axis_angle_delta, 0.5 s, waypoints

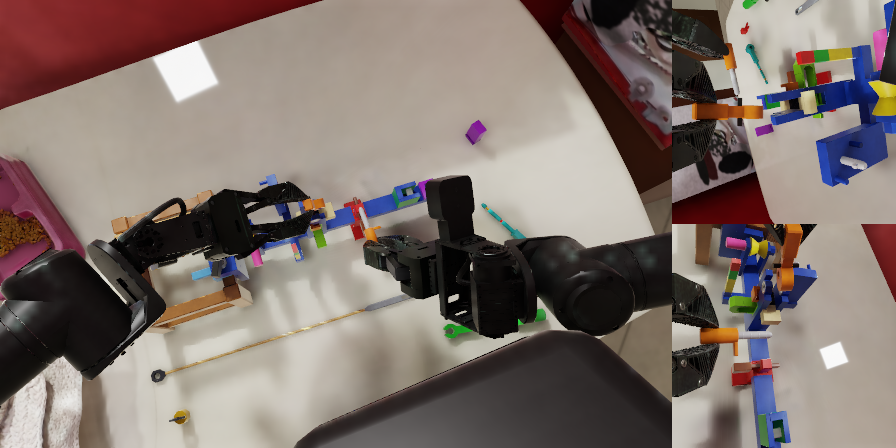R 294 -81 187, 51 29 -81, 0 -94 -34, 14. L 374 3 241, 11 -81 -57, 98 -2 22, 16. Camera 168 29 942, 23 -8 -97, -33 -94 0

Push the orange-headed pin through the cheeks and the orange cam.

right position: 0.0 0.0 0.0; rotation: -0.79 -0.15 0.60 0.5; gripper: 0.0
left position: 0.0 -0.1 -0.8; rotation: -0.34 0.85 -0.40 0.1; gripper: 0.0
